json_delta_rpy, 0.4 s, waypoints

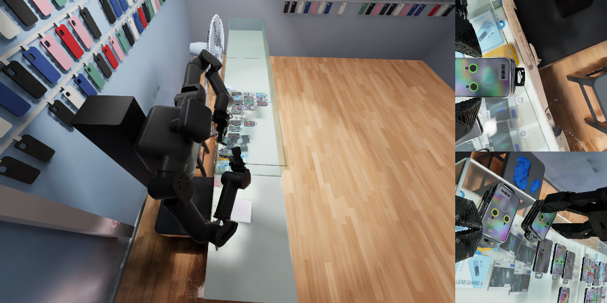R 229 148 225, -21 73 -64, 96 28 0, 0. L 155 320 194, 0 1 -100, 38 93 1, 54. Camera 224 -425 1208, -2 53 -85, 100 5 0

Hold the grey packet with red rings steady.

{"right": {"position": {"x": -0.3, "y": 0.0, "z": 0.3}, "rotation": {"roll": 0.0, "pitch": 0.0, "yaw": 0.1}}, "left": {"position": {"x": 1.1, "y": -8.4, "z": 15.3}, "rotation": {"roll": -0.1, "pitch": -0.4, "yaw": 0.6}, "grip": 0.80}}
